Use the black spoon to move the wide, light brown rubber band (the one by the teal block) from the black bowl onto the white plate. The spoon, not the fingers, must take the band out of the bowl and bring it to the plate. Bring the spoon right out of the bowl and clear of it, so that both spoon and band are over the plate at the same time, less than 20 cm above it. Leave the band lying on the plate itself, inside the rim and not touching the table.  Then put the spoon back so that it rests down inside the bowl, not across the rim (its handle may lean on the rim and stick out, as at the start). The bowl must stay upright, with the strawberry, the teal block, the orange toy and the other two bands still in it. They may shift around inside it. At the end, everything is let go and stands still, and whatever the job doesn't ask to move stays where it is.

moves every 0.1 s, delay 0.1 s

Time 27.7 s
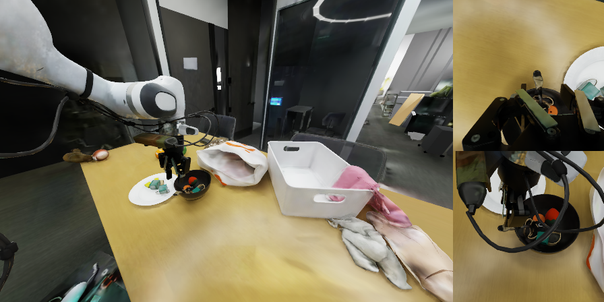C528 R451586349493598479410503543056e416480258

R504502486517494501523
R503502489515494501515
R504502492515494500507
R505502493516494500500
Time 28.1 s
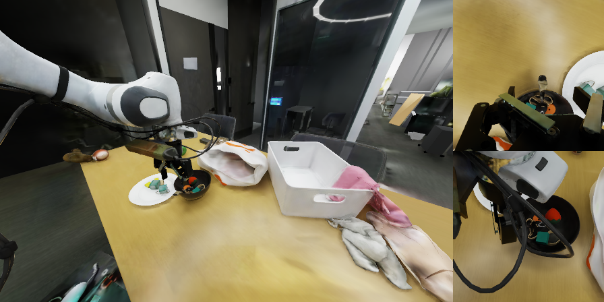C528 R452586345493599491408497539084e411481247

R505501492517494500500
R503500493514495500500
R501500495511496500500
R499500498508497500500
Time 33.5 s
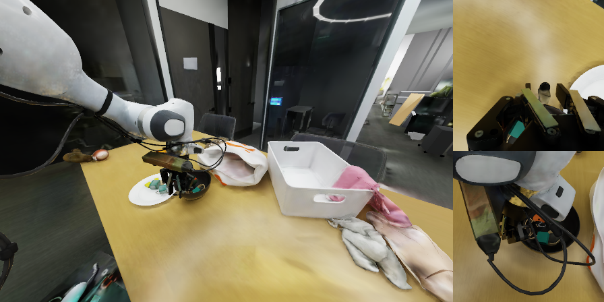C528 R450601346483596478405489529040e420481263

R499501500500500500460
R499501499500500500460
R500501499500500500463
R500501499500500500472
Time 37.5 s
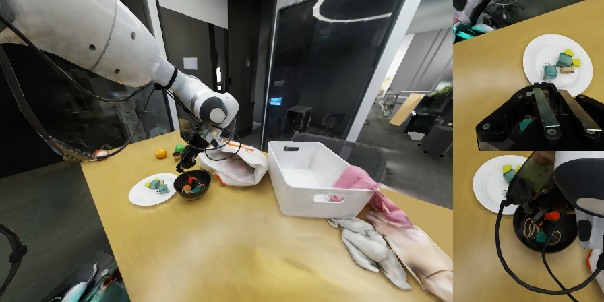C528 R450583364435574483468493594014e435488282

R506495520495510506490
R508495519495511506490
R509496519495511506490
R507497517496509505490
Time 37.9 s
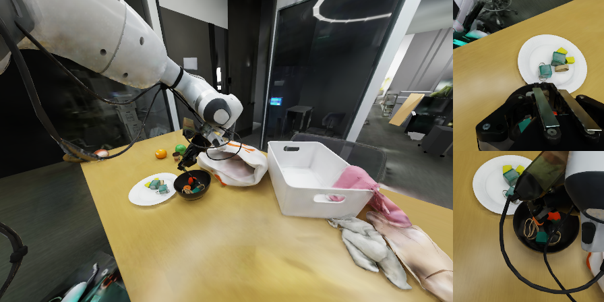C528 R451582366431571486475495597014e437489284

R505497515497506504490
R503497513497504504490
R502497512498503503490
R502497511498502503490
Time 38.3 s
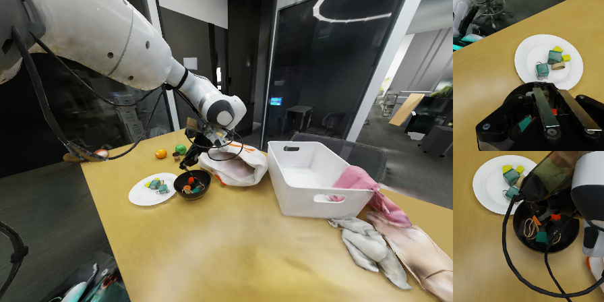C528 R452582368429570488480496598014e438489285

R502498511498502503490
R502499509498502502490
R501500507
R500501504
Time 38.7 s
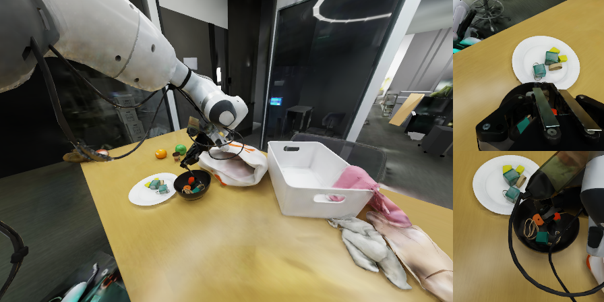C528 R452581369428568489482497598014e439490286

R499500502
hold
R498499499
R499499499
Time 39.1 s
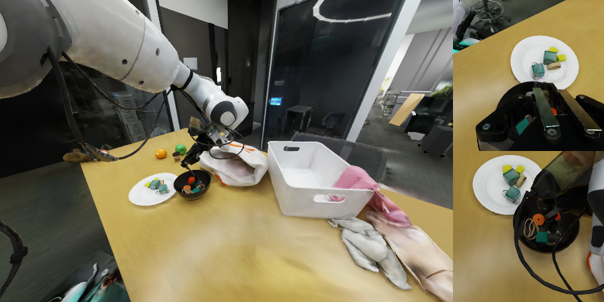C528 R453582371427568488482498598014e440491288

R499499498
R500499498
R500499498
R499499498
R499499498
R499499498
R499499498
R499499498
R499500498
R499501498
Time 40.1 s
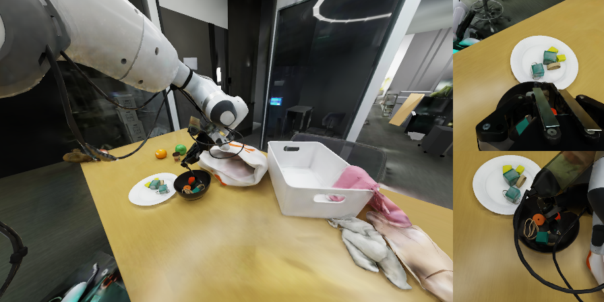C528 R453581371428568488482498598014e440491288

R499501498
R499501498
R499501498
hold
hold
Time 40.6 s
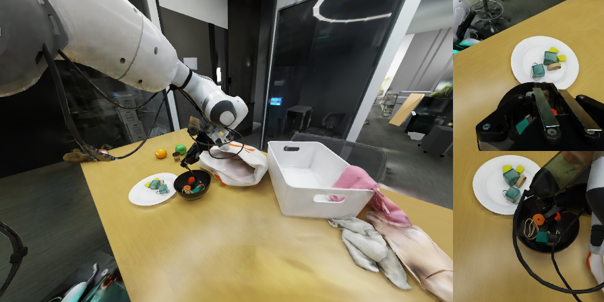C528 R452581370427568488482498598014e440491287

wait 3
R500507501501500498490
R500513500501500497490
R499517500501500495490
R499519501502499494490
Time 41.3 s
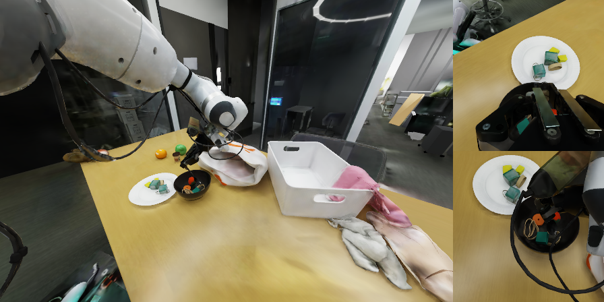C528 R452582370428568488483498598014e439491287

R499518501502499494490
R500513500502498495490
R501512500502498495490
R502512500502498495490
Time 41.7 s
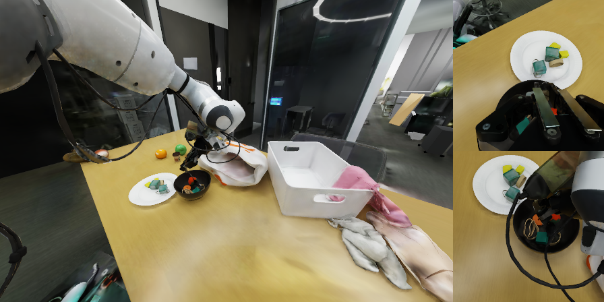C528 R451586370429570489483498599014e438490287

R502513500502498495490
R501514500502498495490
R502512500502498495490
R502509500502498496490
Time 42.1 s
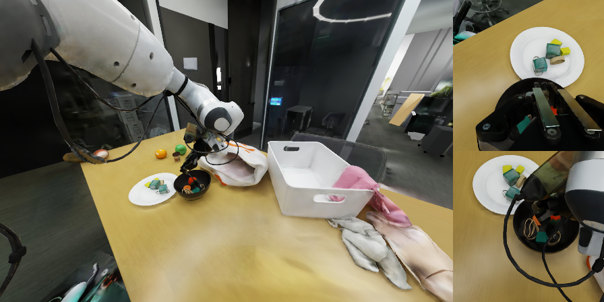C528 R451589370431572490484499599014e438490287

R502506500502498496490
R502504500502498497490
R503504501502497497490
R503504501502497497490
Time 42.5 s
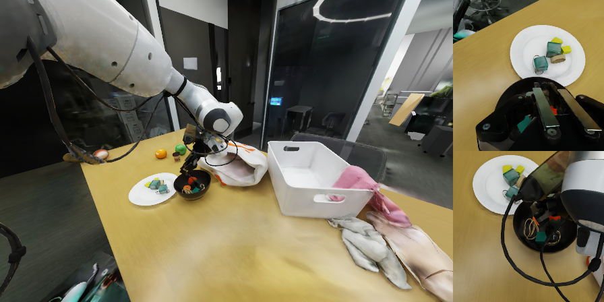C528 R451589369432572490484498599014e438490286

R502504501501498498490
R501503501
hold
hold
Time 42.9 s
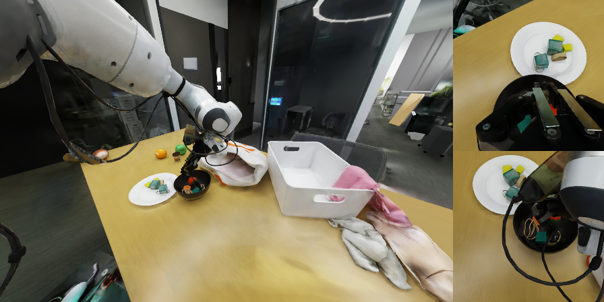C528 R451590370433574489482498598014e437490286

R499502499501500497490
R497503497501500495490
R495504496501500493490
R494503494501500492490
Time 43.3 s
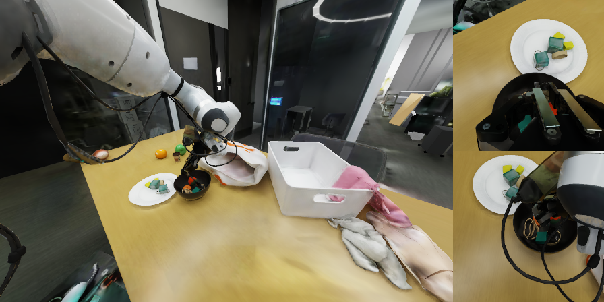C528 R451591370436576490481497598014e437489286

R494503495501501492490
R495503495501501492490
R496502496500502492490
R496502497500503492490
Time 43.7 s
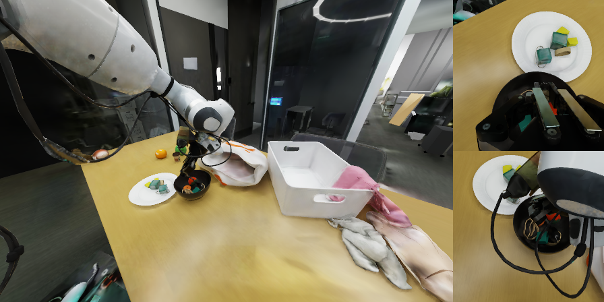C528 R450593369442581491479496598014e433487282

R496502498500503491490
R495502498499503491490
R495502498499503491490
R495502498499503492490
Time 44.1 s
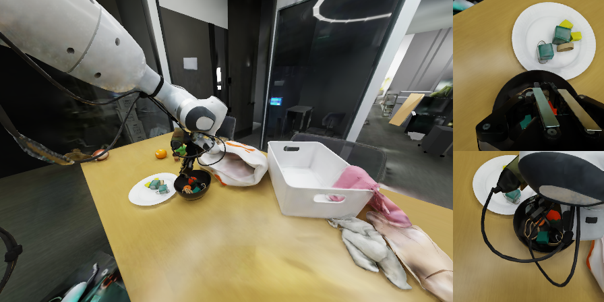C528 R449594369449586492478496598014e431485279

R496503498500503492490
R496503497500504492490
R496503497500504491490
R496503497500504491490
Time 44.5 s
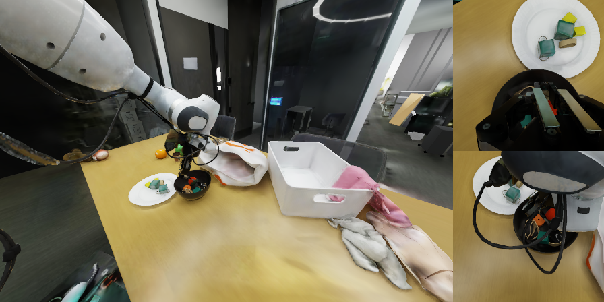C528 R449595369457590493478497597014e428484276

R496503498500503491490
R496503498500503492490
R496503498500503492490
R497503498500504492490
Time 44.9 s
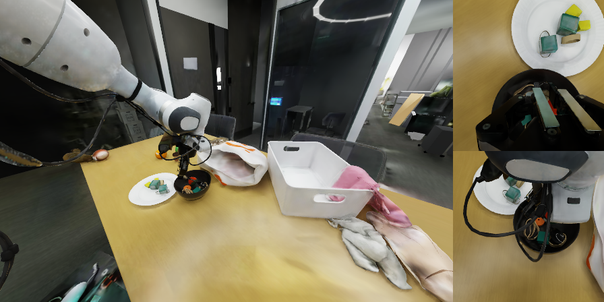C528 R448597368465593495477497597014e426483273

R497503498500504492490
R497503498500504492490
R497504498500504492490
R497504498500504492490
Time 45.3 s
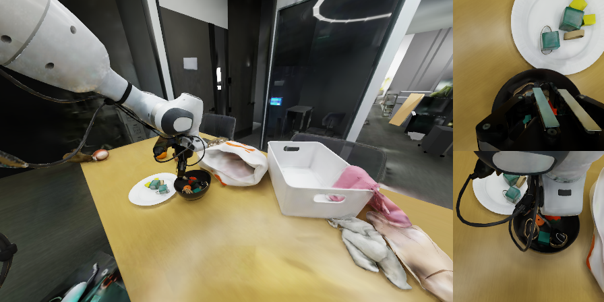C528 R447598368473596496477497597014e424482271

R498504498500504492490
R498503498500504492490
R498503499501504492490
R498503499501504492490
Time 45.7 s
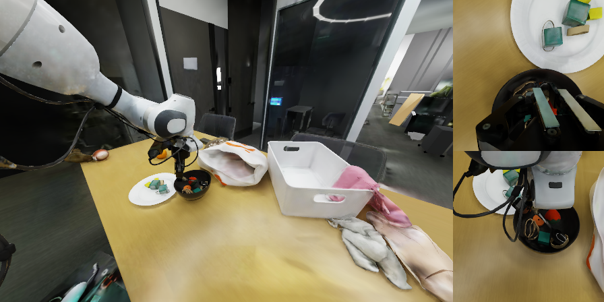C528 R447600368481598498477498597014e422482269

R499503499501504492490
R499503498500504492490
R499502499500504492490
R499502499501504492490
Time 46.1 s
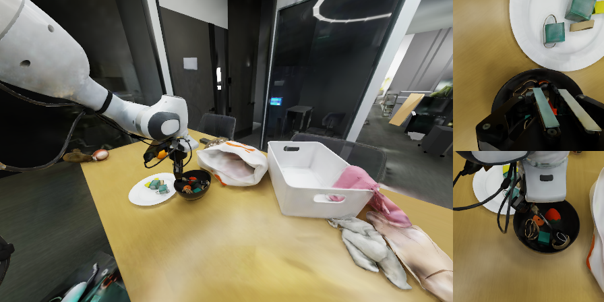C528 R447601368489599499477498597014e420481267

R499502499501504492490
R499502499501504492490
R500502499501504492490
R500502499501504492490
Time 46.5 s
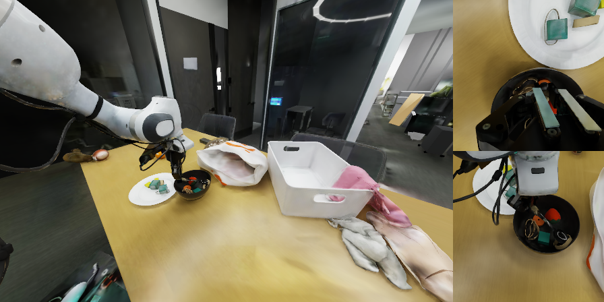C528 R447602368498600501477499597014e419481266

R500502499501504492490
R500501499501504492490
R500501499501504492490
R500501499501504492490
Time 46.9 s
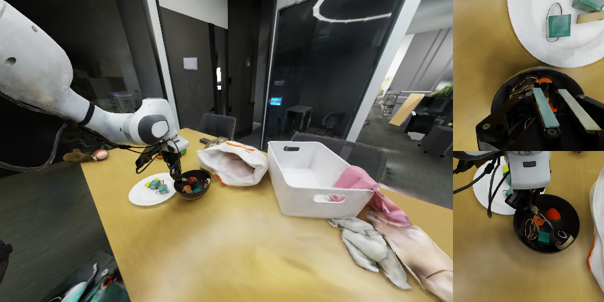C528 R447602368507600502477499597014e418481265

R501501499501504492490
R502500499501504492490
R503500500501504492490
R504500500502504492490
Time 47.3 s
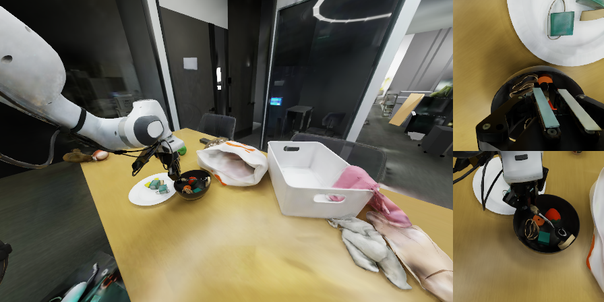C528 R447603368514599503477500597014e417481264

R506502500502504492490
R507503500502504492490
R507503499501504495490
R506502499501505497490
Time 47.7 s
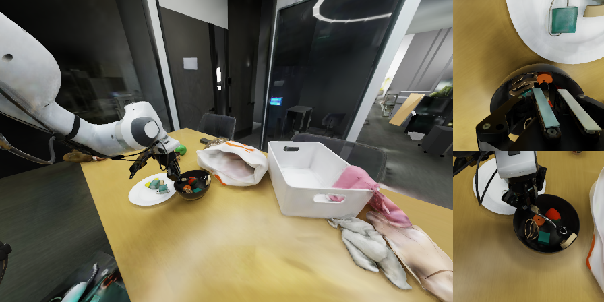C528 R447603369523597505476500597014e416481264

R506500499500505499490
R507500500500505500490
R506499500500504500490
R506499500500504500490
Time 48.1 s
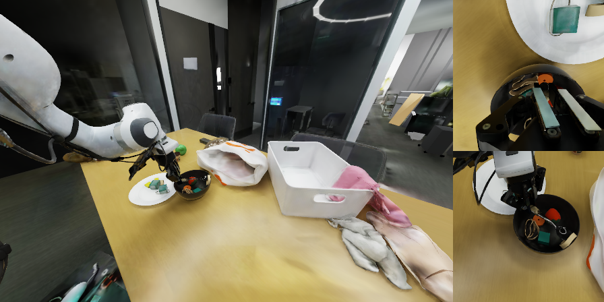C528 R447604369525597506477500597014e416481264

R505499500500504500490
R503499501
hold
hold
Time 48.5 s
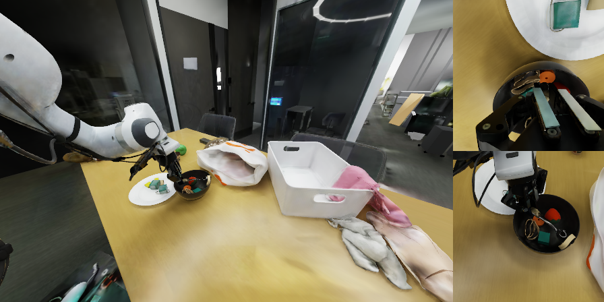C528 R449604368525597505480500598014e416481264

hold
hold
hold
hold
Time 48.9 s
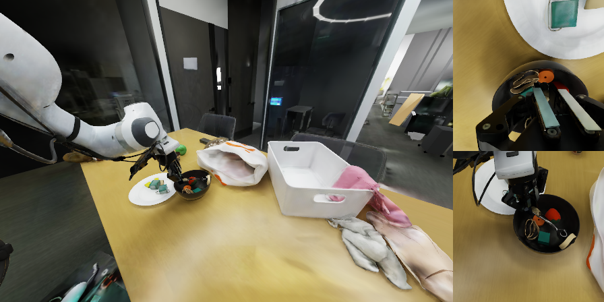C528 R449603369525597506480499598014e416481264

hold
R500502499
R502504500499500498490
R503506502500499496490
R506507503501500494490
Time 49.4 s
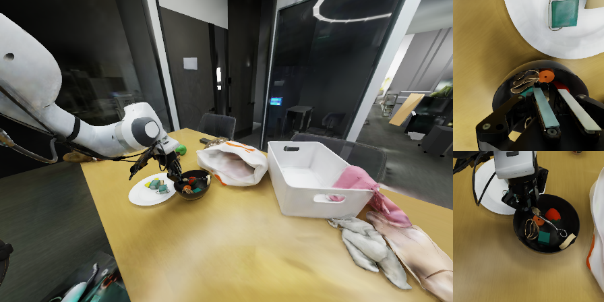C528 R449603369526596505480500598014e416481264

R507508504501500493490
R506506504501500495490
R506505505502499497490
R507504505502499498490
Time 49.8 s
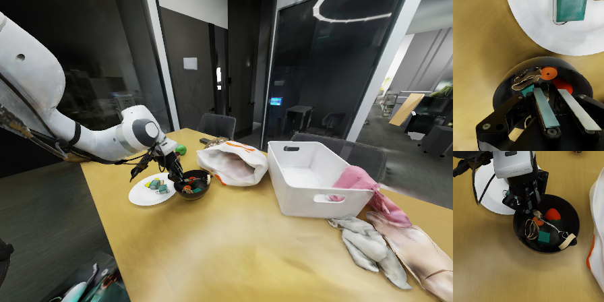C528 R451605369532595505481502598014e416481265

R506503506
R507503506502499498490
R507504507502499498490
R505504507
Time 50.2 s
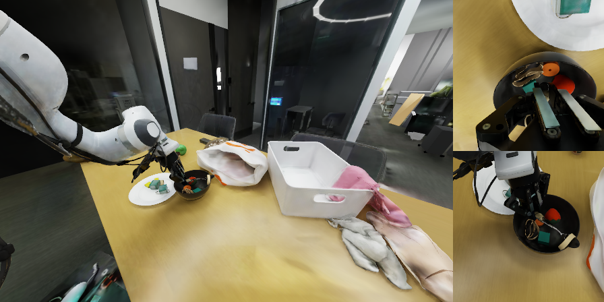C528 R453605369534594505481502598014e417481266

R502504506
R500504506
R499503506
R499503506
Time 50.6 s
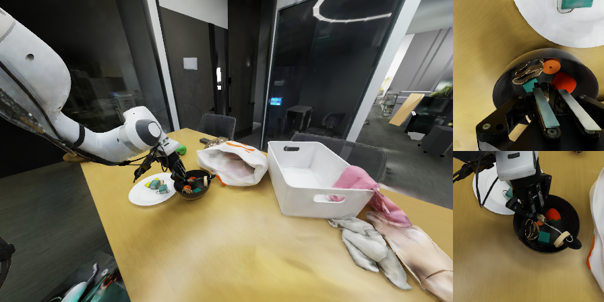C528 R454605369535593504481503598014e417481266

R499503505
R499503505
R500503503
R500502502
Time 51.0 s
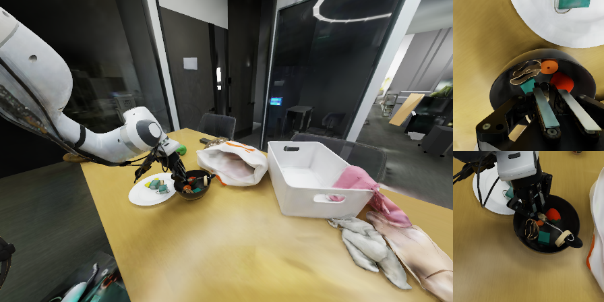C528 R454605370535593506480501598014e417481267

hold
R499502499
R499502499
R499502499
R499502499
R499501499
R499501499
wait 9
R499494498501500498490
R498488498501500495490
R492481496501501495490
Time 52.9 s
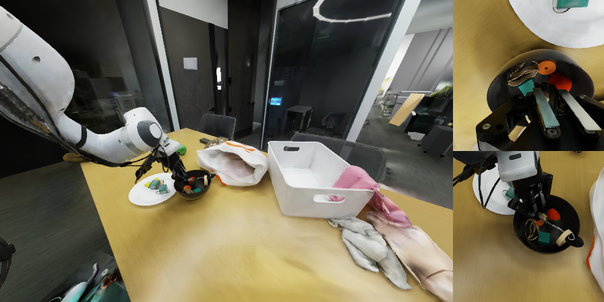C528 R454605371535593507480501598014e417481267

R487473494501501495490
R477463490501503496490
R468455486500504498490
R457460485499506499490
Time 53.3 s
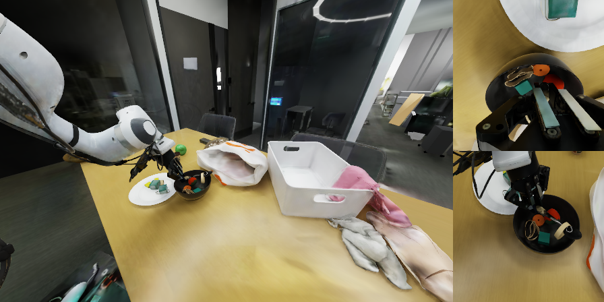C528 R449602371537593508480500598014e415481265

R452468486499506500490
R451476488499506500490
R464483490499505500490
R465486492499506501490
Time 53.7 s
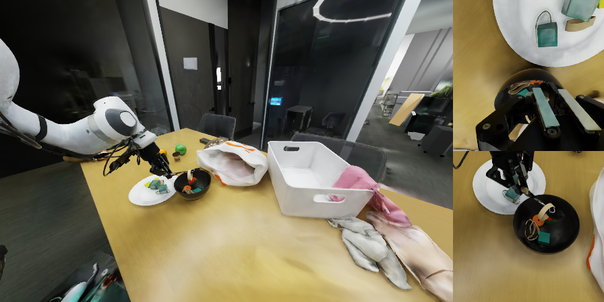C528 R435596369537593507484499599014e411480259

R463487493499506501490
R456486494498507502490
R463486495498506501490
R461486495498506501490
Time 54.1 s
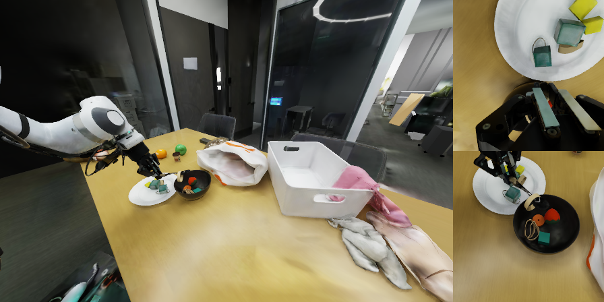C528 R424596368536593505488499599014e409480258

R459487496498506502490
R453488496498506502490
R461489497498505502490
R460490498498505502490
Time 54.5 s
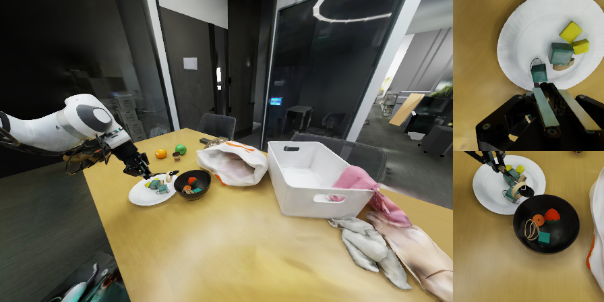C528 R412594367535594505492498600014e408481258

R458490498497506503490
R452491498497507503490
R460491498497506502490
R458491498497505503490
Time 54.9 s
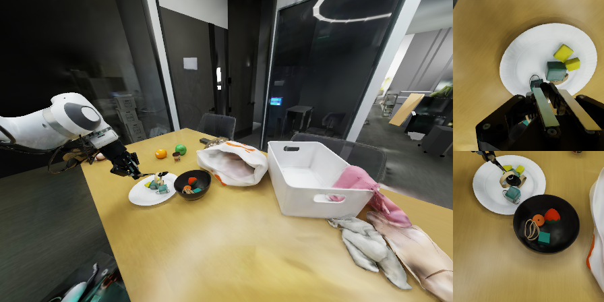C528 R401594367533594504496498600014e407481259

R456492498497505504490
R451492498496505505490
R458492497496504504490
R457495497496504508490
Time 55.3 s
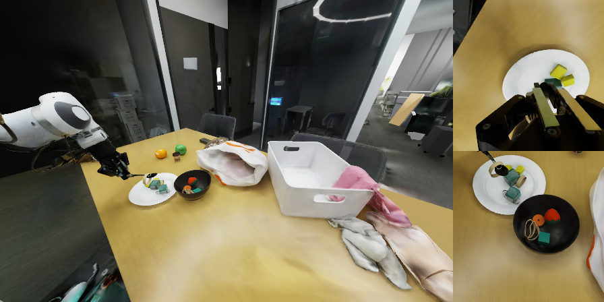C528 R389594366530595502499498600014e407481262

R455497497496504511490
R453499497495504513490
R463504500496503517490
R473509502497502521490
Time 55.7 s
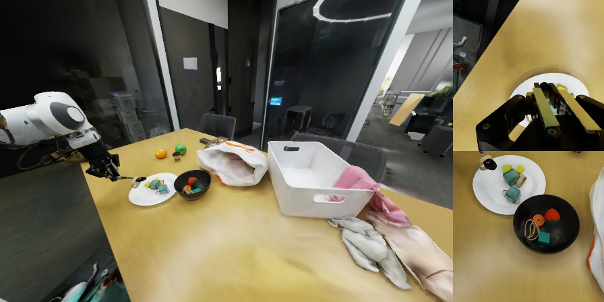C528 R377595365520598499503501600014e407481265

R487509505499500523490
R499508506501499524490
R506499505503499524490
R508490502505499524490
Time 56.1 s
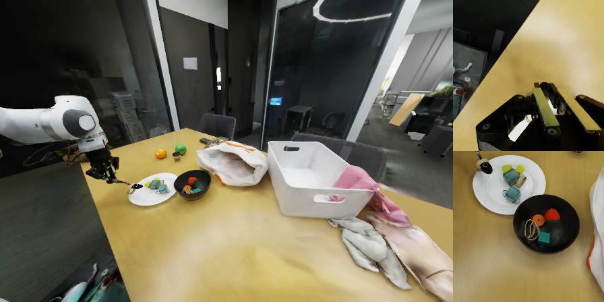C528 R371600366498600496505504600014e408481267

R509481500506499523490
R510475497507499523490
R511473495507499523490
R511473493507499523490
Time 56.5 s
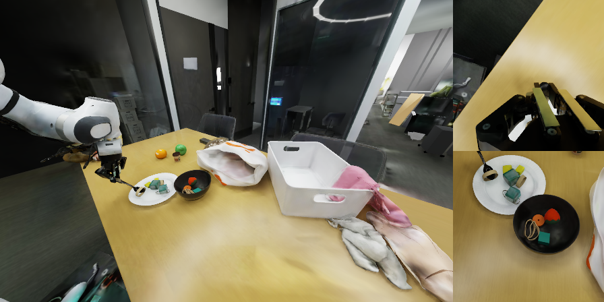C528 R374599368473596499506503600014e410481264

R511474491506498523490
R509473490505497524490
R508472489504497525490
R508471491504497526490
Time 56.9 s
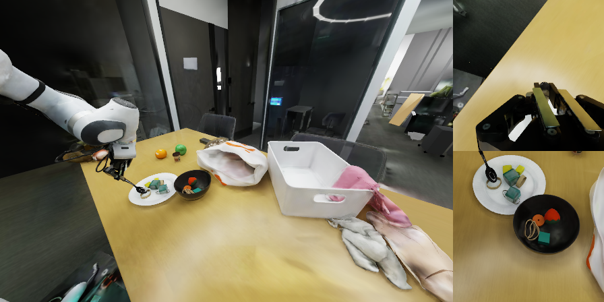C528 R379595368453588504508500600014e412480260

R508476492504497520490
R507481493504497514490
R505485494503497510490
R502486494503497508490
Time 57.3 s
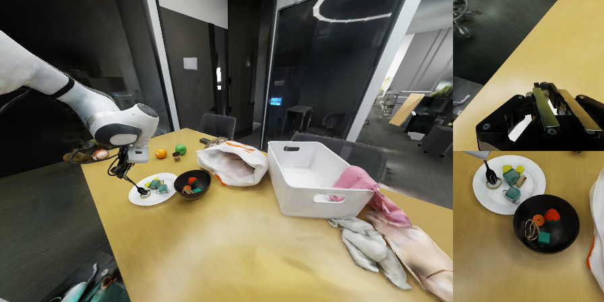C528 R383592367440580505508500600014e414480260

R503487495503497507490
R504488495502497507490
R504488495502497507490
R502488496502497507490
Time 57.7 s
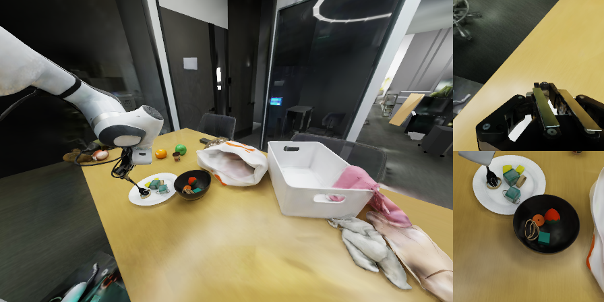C528 R386592366437578505508499600014e415480260

R499488498502498506490
R496488498502498505490
R495488498502497505490
R495488498502497505490
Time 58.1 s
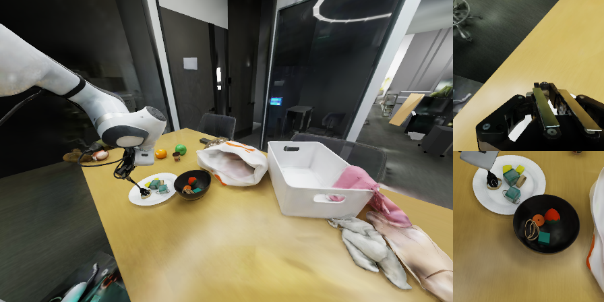C528 R387592365436577505508499600014e415480260

R495488498502497505490
R497488499502498504490
R498490501502499503490
R499491501
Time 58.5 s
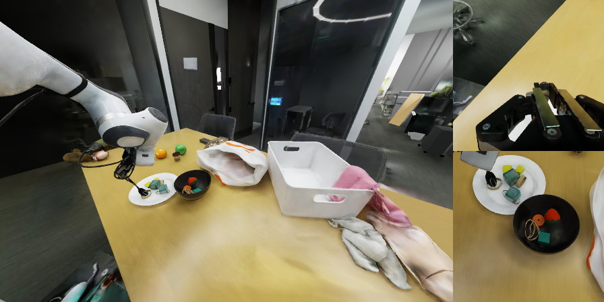C528 R387591365434575505506499600014e416480260

R499494501
R499496500
hold
hold
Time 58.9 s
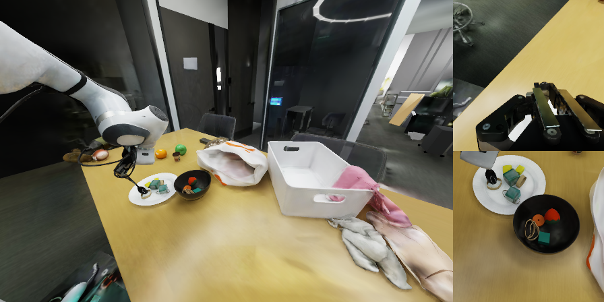C528 R386589365433574506505497600014e415480259

hold
R499502500
R499502500
R499502500
R499502500
R499502500
R499502500
R499502500
R499502500
R500502500
R500502500
R500502500
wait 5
R499486501500500497490
R497472501500500495490
